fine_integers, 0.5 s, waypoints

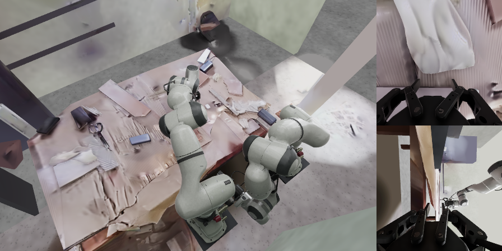R 113 83 -3, 99 15 7, -7 -1 100, 38. L 646 -60 45, 4 1 -100, -17 -99 -2, 88. Camera -126 472 1154, 47 -31 -83, -56 -83 0
11279,8270,-316,10832,12631,13606,3796,64617,-6044,4489,-31137,2612,-653,8820

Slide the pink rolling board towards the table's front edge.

11278,8260,-315,10828,12642,13621,3822,64389,-5920,3249,-31128,2674,-721,8777
